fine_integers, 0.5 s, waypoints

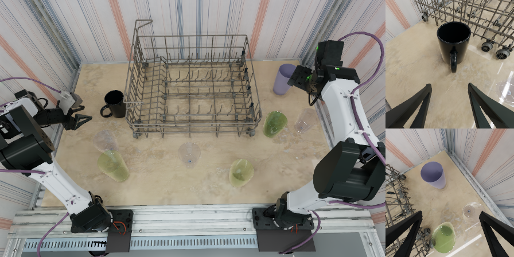R 404 -408 226, 56 -26 -78, -52 -85 -9, 91. L 392 421 91, 51 -59 -62, -77 -63 -3, 59. Camera -113 -6 845, 49 0 -87, -1 -100 -1
40373,-40754,22644,27607,-8246,9906,9100,39250,42097,9148,22986,-11057,11317,5892

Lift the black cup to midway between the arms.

40373,-40755,22647,27607,-8246,9907,9100,39232,41287,9515,22445,-10742,11346,5792
